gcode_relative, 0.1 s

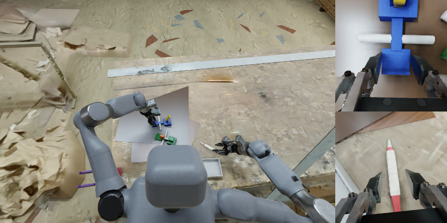R 377 -301 38, 36 53 -77, 84 -54 1, 42. L 568 90 21, 6 -34 -94, -99 -16 0, 46. Camera -113 31 1141, 57 -2 -82, 0 -100 2

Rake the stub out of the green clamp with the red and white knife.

T1 G91 G1 X1.0 Y1.0 Z-3.9 A0.0 B0.0 C0.0 S41.7
T2 G91 G1 X0.0 Y0.0 Z0.0 A0.0 B0.0 C0.0 S0.0
